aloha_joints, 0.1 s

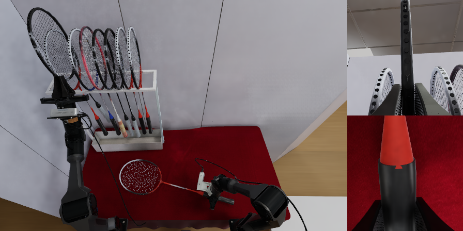R joints 35 89 -28 -2 33 -36, 159 -184 59, 2 5 -100, 97 -26 0, 23. L joints 17 86 -88 8 -54 -16, 373 401 710, 51 5 86, 6 -100 2, 10. Camera -120 1 1124, 62 1 -78, 0 -100 -2
[0.293, 1.503, -1.530, 0.147, -0.937, -0.271, 0.10, 0.613, 1.554, -0.494, -0.037, 0.571, -0.625, 0.23]

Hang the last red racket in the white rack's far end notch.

[0.299, 1.512, -1.397, 0.196, -0.986, -0.278, 0.00, 0.521, 1.349, -0.496, 0.135, 0.667, -0.860, 0.00]
